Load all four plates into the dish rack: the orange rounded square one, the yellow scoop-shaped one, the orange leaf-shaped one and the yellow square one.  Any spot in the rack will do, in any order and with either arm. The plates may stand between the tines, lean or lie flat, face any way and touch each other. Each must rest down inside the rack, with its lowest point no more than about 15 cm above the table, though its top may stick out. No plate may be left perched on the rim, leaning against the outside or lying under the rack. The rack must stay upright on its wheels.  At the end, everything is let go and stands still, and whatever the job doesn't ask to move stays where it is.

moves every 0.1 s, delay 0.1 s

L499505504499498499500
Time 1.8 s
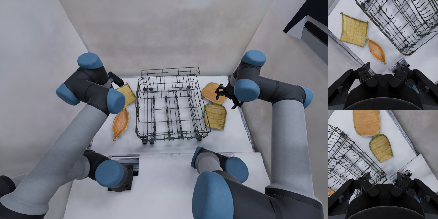C558 R580659356498600499576501436085 L428658353500600500577500436085

L496520514497494497500
L489542528494489494500
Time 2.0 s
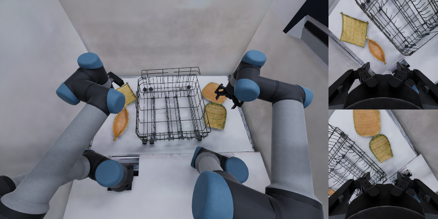C558 R580659356498600499576501436085 L428659354501600499578499437085

L478565536492484491500
L465581538491480488500
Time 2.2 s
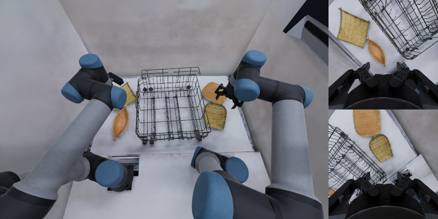C558 R580659356498600499576501436085 L426667359505600496582493443085

L454590531492477486500
L448592521493477485500
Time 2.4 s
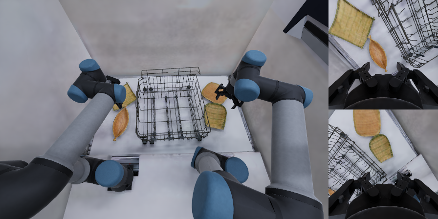C558 R580659356498600499576501436085 L419682367514599493588484455085

L449585509495479486500
L458569500496483489500
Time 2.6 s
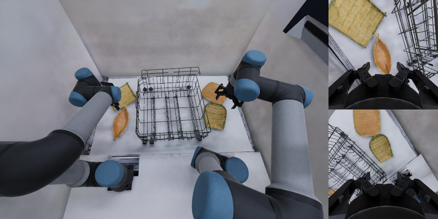C558 R580659356498600499576501436085 L407702371527596492592472472085

L472545496497489493500
L488522495498495497500
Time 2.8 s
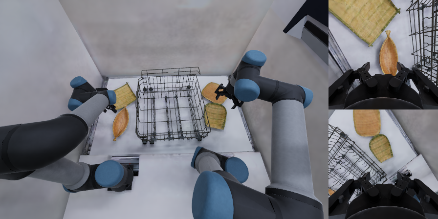C558 R580659356498600499576501436085 L401711371533594494592467480085

L497507496
L500503496
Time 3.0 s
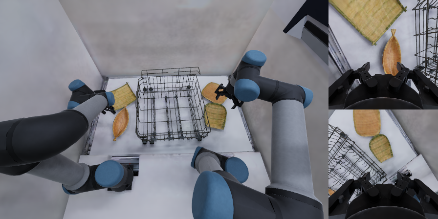C558 R580659356498600499576501436085 L400712371533594494592466481085

L500502497
L500502497
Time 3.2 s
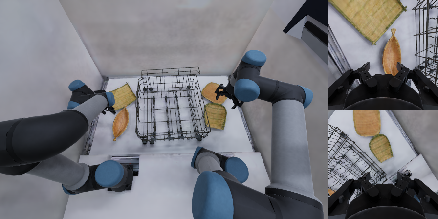C558 R580659356498600499576501436085 L401712371533594494592466481085

L500502497
L500501498
hold
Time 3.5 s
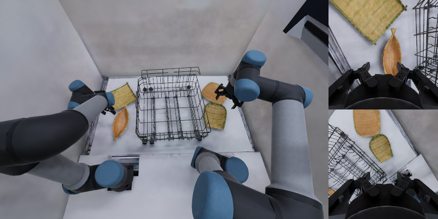C558 R580659356498600499576501436085 L401713370533594493592466481085

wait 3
R502504502
R509514508500497502500
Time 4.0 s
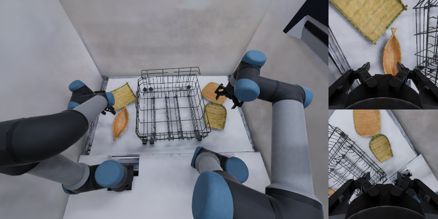C558 R580659356498600499576501436085 L401713370533594493592466481085

R518529516500494505500
R527544522500491508500
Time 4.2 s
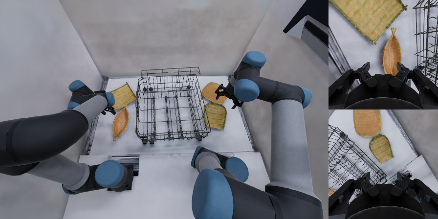C558 R582663359496600499578503438085 L401713370533594493592466481085

R534556524501490510500
R540564522503488511500
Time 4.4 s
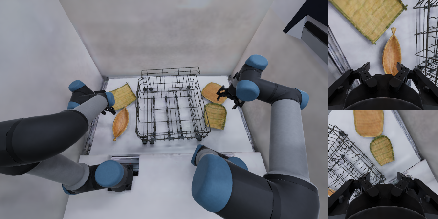C558 R588672363490600499582507443085 L401713370533594493592466481085

R543568517505488512500
R542569511507488512500
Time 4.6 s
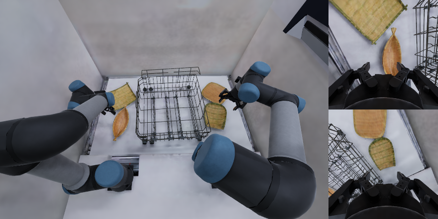C558 R594681366485599500584513448085 L401713370533594493592466481085

R538565505509489511500
R533559500509489509500
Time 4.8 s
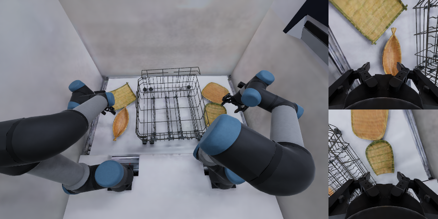C558 R602694368477597504587522455085 L401713370533594493592466481085

R526549497509491507500
R519538495507493505500
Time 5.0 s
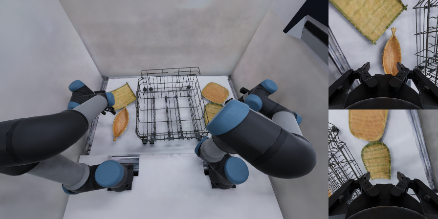C558 R608704368472596508588529463085 L401713370533594493592466481085

R511524496505496503500
R504511498
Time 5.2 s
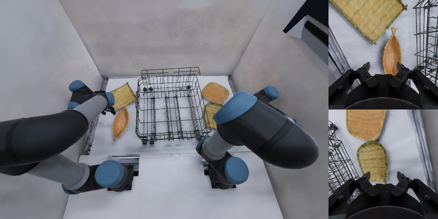C558 R612711367468594511589534468085 L401713370533594493592466481085

R500503499
hold
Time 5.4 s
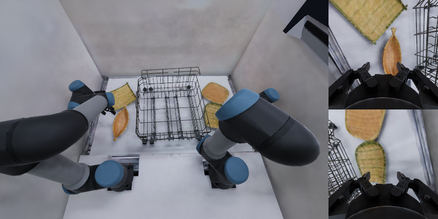C558 R612712367468594512589534469085 L401713370533594493592466481085

hold
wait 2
R498506501500500500460 L503506499500501500460
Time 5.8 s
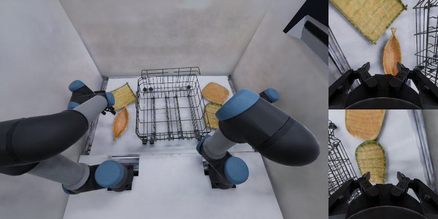C558 R612712367468594511589534469085 L401713370533594493592466481085

R497511502500500501460 L505511498500502500460
R495515503500500501460 L508515497500503500461
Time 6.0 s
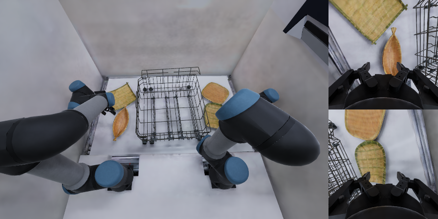C558 R612713367468594511589534469077 L401714370533594493592466481077

R495515502500500501475 L508514497500503500476
R495516502500500500490 L509515497500503500490
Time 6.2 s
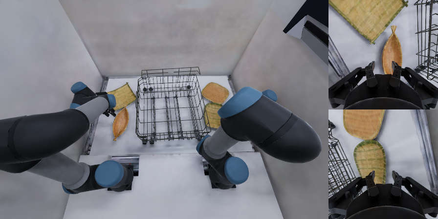C558 R611716368467594512589535469044 L403717369533594492592466479045

R496516502 L508515497
R497510502 L506510498
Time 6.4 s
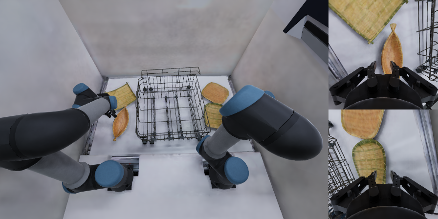C558 R610719368467594512589535469045 L404719368533594492591466478045

R496510502 L505510499
R495512502 L505512500
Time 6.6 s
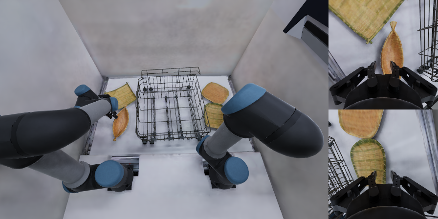C558 R610720369467594512589535469045 L404720368533594492591466478045

R494516502 L507517499
R494515502 L507516499
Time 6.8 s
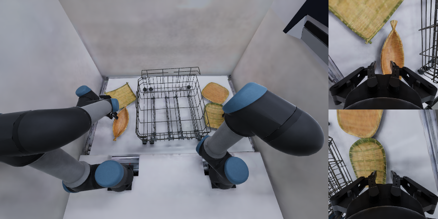C558 R609723369467594512589535469045 L405723368533594492591466478045

R495511502 L506512500
R496509501 L504509500
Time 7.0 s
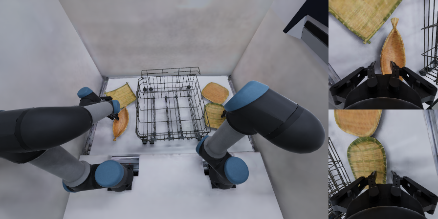C558 R608725369467594512589535469045 L406725367533594492591466477045

R498505501500500500460 L502505500500501500460
R499503500500500500460 L502503500500501500460
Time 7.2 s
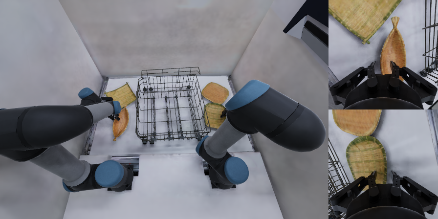C558 R607727369467594512589535469045 L407727367533594492591466477044

R499500500500500500460 L502501501500501500460
R499500500499501500470 L501501501500500500471
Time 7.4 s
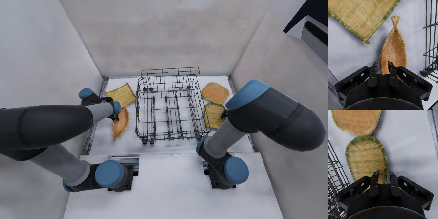C558 R607727369467594512589535469024 L407727367533594492591466477022

R499500500499501500483 L501501501500500500485
R500501500500500500483 L501501501500500500488
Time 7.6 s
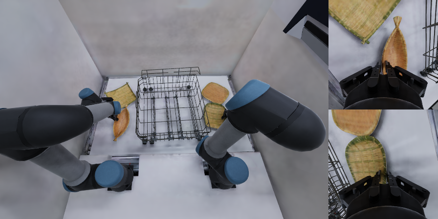C558 R607727369468594512588534468017 L407727367533594492591466477013

R501493497500500500483 L500493501500500500488
R501485494 L499486501500500500488
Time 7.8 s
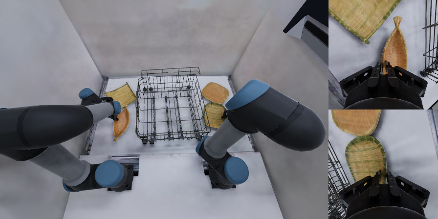C558 R607727369467594512588535469017 L407727367533594492591466477012

R502469492 L497471501501499500490
R503460491500500500485 L496461501501498501489
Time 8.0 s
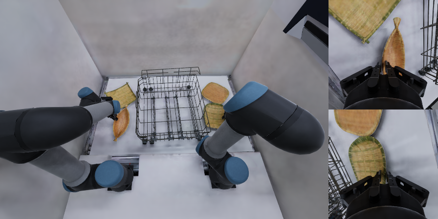C558 R607723368467594511588535468014 L407724367533594491591466478010

R505447491501500496487 L496448502504493502490
R505442490501500493490 L497443503505488504491
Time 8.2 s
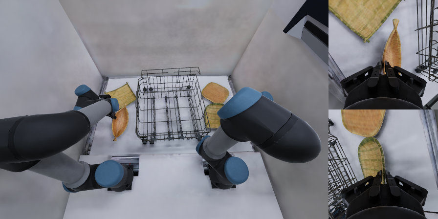C558 R607716367467594511588535468009 L406717367533594493592466479009

R501437491501501488492 L500439505507484505491
R497437493502501485492 L503439505506484505491
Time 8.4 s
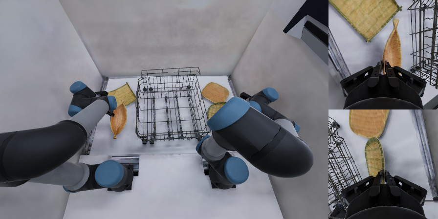C558 R608705365472595512590531468008 L405707367531595498594469486009

R491437495502502483492 L508438506507483505491
R488438497503501483492 L511438506507483506491
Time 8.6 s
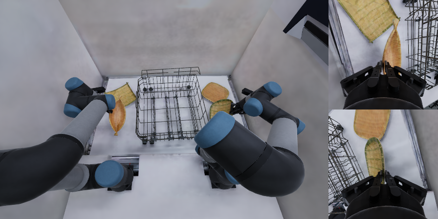C558 R607694363481597513592522468008 L406696367528596505596472495009

R483439498502502484492 L516440507507482507491
R481440499502501484492 L520441507507481507491
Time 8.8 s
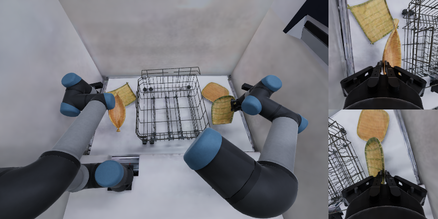C558 R605683363492598515594513467008 L408685368523597511597476505009

R478441500502502484492 L525443508506480508491
R477443501502501485492 L528444509506480508491
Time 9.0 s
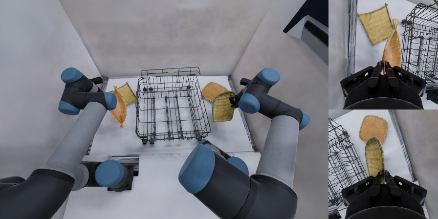C558 R601672362502599516594504466008 L412675369517597517597481516009

R475445502503501486492 L532447510505481508491
R474447502502501487492 L535450510506481508491
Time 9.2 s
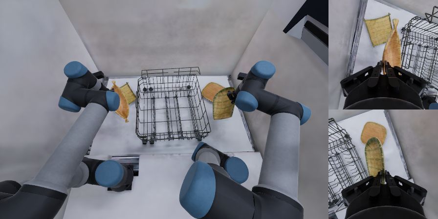C558 R597662362511598517594496466008 L417666370509597522595485528009

R475451502502501488492 L538455510505482508491
R476455503502502489492 L539458509504482508491
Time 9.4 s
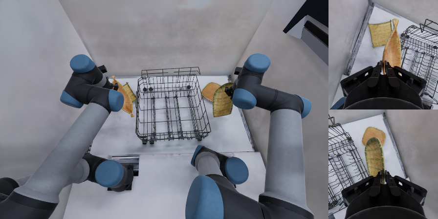C558 R592653363519596519593489465008 L423658372501597525591489539009

R485472502502501494492 L525474506502489505491
R493487501 L512487504502496502491
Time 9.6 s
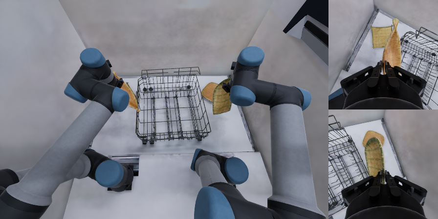C558 R588646363525595520592483464008 L429651373493596526587493548009

L501498502
L501497502
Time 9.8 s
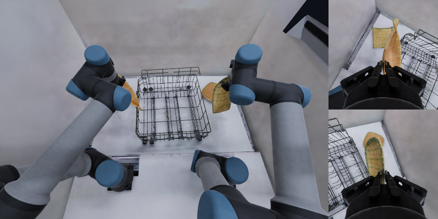C558 R587644363526595520592483464008 L430650374492596527586494550009

L501498501
L501498501
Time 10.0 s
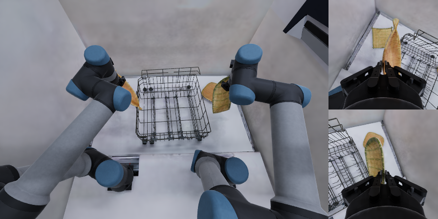C558 R587644363526595520592483464008 L431650374492596527587493550009

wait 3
L505499504499499499491
L517500513498496497491
L535503527496491495491
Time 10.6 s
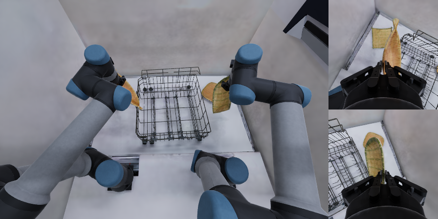C558 R587644363526595520592483464008 L432649375492596527586493550009

L554508540494487493491
L570514550492483492491
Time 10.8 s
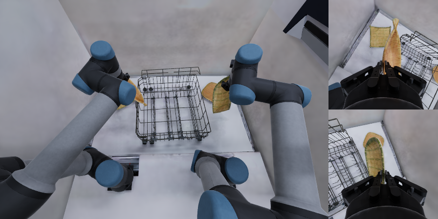C558 R587644363526594520592483464008 L438650380494597524583491556009

L583523554491481491491
L591533555489479491491
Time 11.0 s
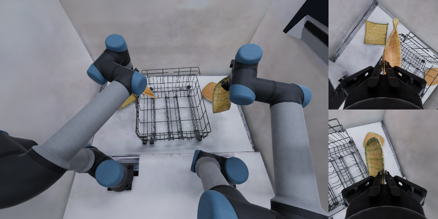C558 R587644363526594520592483464008 L455654392498599517573490567009

L595542552488478492491
L593548547488478494491
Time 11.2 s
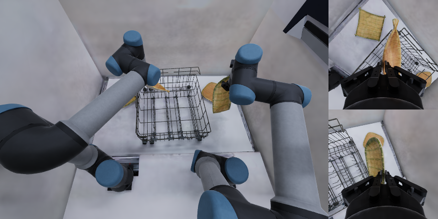C558 R587644363526594520592483464008 L468659400501599512565491575009

L587551538489480496491
L575550529490483498491
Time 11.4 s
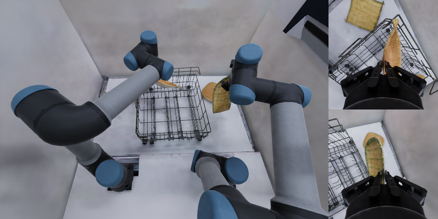C558 R587644363526594520592483464008 L484667408503600504554494584009

L558542520492486499491
L537529511495491499491
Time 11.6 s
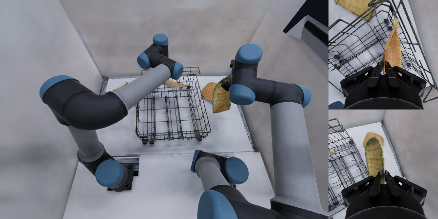C558 R587644363526594520592483464008 L500678415505600498543500590009

L517514504498496499491
L505504501
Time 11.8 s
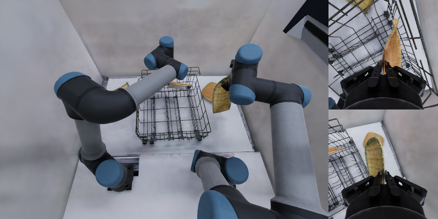C558 R587644363526594520592483464008 L503681416505600496540501592009

hold
hold
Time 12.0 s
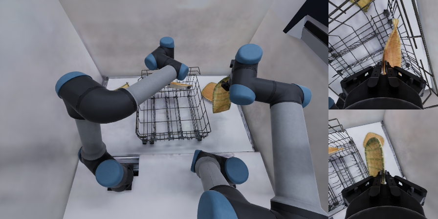C558 R587644363526594520592483464008 L504681416506600496540501592009

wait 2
R491508508499498501492
R467529526498492505492
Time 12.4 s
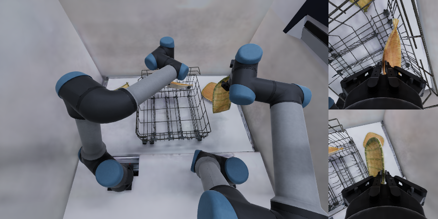C558 R587644363526595520592483464008 L504681416506600496540501592009

R434556542497485509492
R407575543495481512492
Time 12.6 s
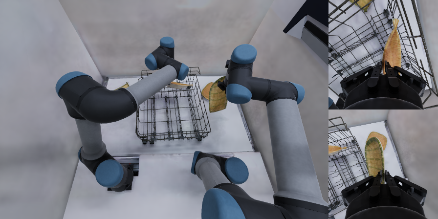C558 R576652371519596521595487472008 L504681416506600496540501592009

R403576530494482511492
R427557514495487507492
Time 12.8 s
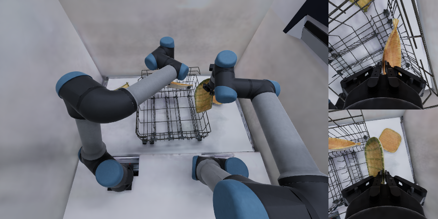C558 R563663376512597520598492482008 L504681416506600496540501592009

R465529504498494503492
R491509499
